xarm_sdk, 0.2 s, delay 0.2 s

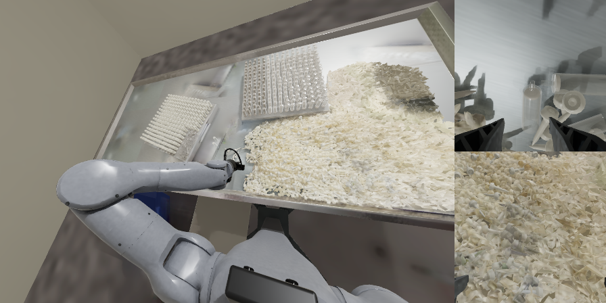R 250 -492 206, 69 42 -59, 51 -86 -1, 82. L 363 193 66, 43 -3 -90, 7 100 0, 28. Camera 182 -4 725, 32 34 -88, 12 -94 -32
right.set_servo_cartesian([249.9, -491.9, 206.4, -178.8, -53.9, 30.0])
right.set_gripper_position(842)
left.set_servo_cartesian([363.3, 193.2, 65.9, 179.8, 25.8, 176.0])
left.set_gripper_position(290)

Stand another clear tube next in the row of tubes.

left.set_servo_cartesian([377.4, 193.5, 34.4, 179.7, 25.7, 176.0])
left.set_gripper_position(283)
